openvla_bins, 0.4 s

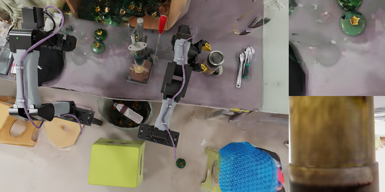R 314 -187 1079, 87 28 40, 23 -96 17, 93. L -346 -239 890, 13 -26 96, 96 26 -6, 93. Camera 1573, 0 -19 -98

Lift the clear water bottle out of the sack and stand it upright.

108 156 89 137 109 156 255 128 128 128 128 128 128 255
